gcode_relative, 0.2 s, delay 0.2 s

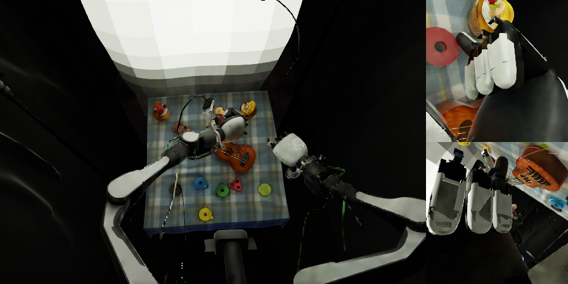R 403 -220 67, 2 42 -91, -87 -44 -22, 93, tips 37 135 71, 40 13 87, 26 79 3, 39 82 -12, 57 74 -22. L 580 -37 42, 58 8 -81, 11 -99 -2, 42, tips 22 -106 82, 23 -42 87, 19 -76 14, 35 -76 4, 52 -75 -7. Camera 71 33 1095, 37 -2 -93, -6 -100 -1

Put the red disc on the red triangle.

T2 G91 G1 X-7.7 Y1.1 Z2.3 A0.3 B0.0 C-1.6 S35.8
